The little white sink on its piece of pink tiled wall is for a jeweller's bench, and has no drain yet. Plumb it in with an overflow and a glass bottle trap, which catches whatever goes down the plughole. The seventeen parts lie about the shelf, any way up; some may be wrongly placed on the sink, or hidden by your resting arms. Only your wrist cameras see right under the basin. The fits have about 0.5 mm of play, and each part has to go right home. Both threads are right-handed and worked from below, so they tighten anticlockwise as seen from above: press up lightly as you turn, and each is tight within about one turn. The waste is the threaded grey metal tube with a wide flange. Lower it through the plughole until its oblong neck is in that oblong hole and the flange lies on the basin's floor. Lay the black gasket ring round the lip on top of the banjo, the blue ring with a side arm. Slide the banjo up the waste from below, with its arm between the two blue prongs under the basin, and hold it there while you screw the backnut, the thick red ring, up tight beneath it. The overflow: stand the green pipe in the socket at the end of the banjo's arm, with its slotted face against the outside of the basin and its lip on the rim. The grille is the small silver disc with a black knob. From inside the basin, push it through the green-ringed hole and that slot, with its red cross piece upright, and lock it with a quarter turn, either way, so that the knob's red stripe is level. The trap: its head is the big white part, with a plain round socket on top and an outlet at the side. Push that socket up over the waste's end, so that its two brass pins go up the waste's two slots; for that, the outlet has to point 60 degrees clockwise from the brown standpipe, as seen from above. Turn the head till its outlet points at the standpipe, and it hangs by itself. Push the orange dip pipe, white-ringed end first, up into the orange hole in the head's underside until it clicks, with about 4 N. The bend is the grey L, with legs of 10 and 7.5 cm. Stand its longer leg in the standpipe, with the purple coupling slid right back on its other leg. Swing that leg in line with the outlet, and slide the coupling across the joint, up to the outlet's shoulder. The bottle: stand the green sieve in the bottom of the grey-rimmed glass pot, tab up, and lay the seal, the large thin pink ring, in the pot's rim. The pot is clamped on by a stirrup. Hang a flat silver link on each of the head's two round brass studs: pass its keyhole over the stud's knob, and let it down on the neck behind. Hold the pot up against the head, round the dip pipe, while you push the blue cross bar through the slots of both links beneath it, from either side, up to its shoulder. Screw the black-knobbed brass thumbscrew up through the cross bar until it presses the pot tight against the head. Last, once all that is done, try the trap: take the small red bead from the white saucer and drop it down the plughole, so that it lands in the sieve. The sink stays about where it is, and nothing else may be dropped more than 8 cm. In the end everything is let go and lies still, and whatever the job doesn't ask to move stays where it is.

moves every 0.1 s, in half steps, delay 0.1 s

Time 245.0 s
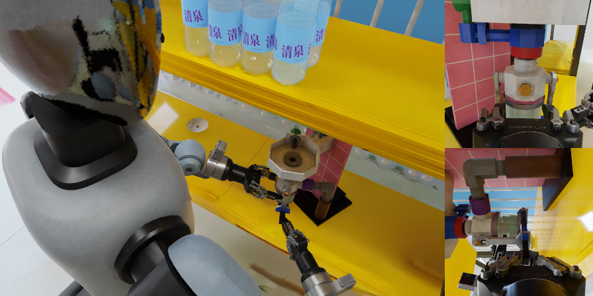C546 R542714392468499595498600501010e548656254 L548706407594529482481499402060e388667417

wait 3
L500502500
L500504500
hold
hold
R500500500500500500514 L499502499500500500514
R500500500500500500511 L499502499500500500508
R500500500500500500508 L500502500500500500505
hold
